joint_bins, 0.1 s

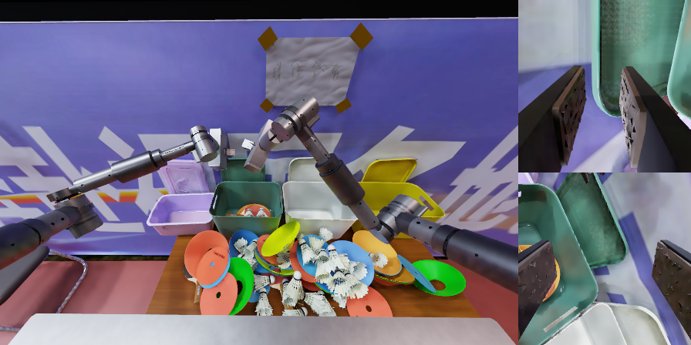R joints 161 -102 -102 -85 10 95 -22, 641 28 447, 72 25 -65, 69 -40 60, 62. L joints 27 82 -47 -79 -27 75 25, 771 157 349, 67 -11 -73, -74 -2 -67, 21. Torso joints 284. Base. Camera 78 0 793, 79 1 -61, 1 -100 -1

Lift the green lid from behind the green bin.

132 134 130 126 138 128 107 202 122 135 133 139 130 127 126 66 128 128 128 128
